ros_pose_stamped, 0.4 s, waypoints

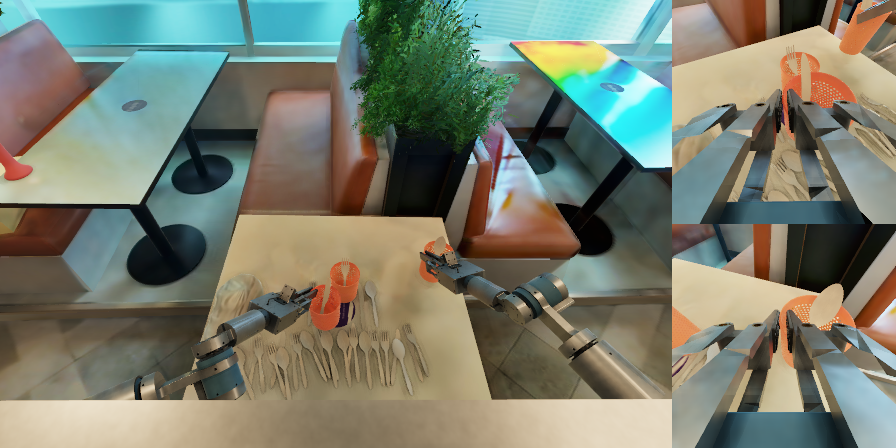R 613 -270 142, 78 22 -59, 29 -96 4, 8. L 484 64 151, 64 -40 -65, -50 -86 4, 6. Base. Camera 51 0 916, 66 0 -75, 0 -100 0
right_pose: {position: {x: 0.6125, y: -0.2704, z: 0.1420}, orientation: {x: -0.879, y: -0.141, z: -0.452, w: 0.050}}
right_gripper: {position: 0.0082}
left_pose: {position: {x: 0.4844, y: 0.0644, z: 0.1509}, orientation: {x: 0.880, y: -0.228, z: 0.397, w: 0.127}}
left_gripper: {position: 0.0065}
base: {forward: 0.0000, left: 0.0000, turn_left: 0.000}

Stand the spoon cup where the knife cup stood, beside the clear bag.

right_pose: {position: {x: 0.6382, y: -0.3072, z: 0.1465}, orientation: {x: -0.879, y: -0.140, z: -0.452, w: 0.049}}
right_gripper: {position: 0.0050}
left_pose: {position: {x: 0.4790, y: -0.0284, z: 0.1476}, orientation: {x: 0.847, y: -0.329, z: 0.378, w: 0.177}}
left_gripper: {position: 0.0029}
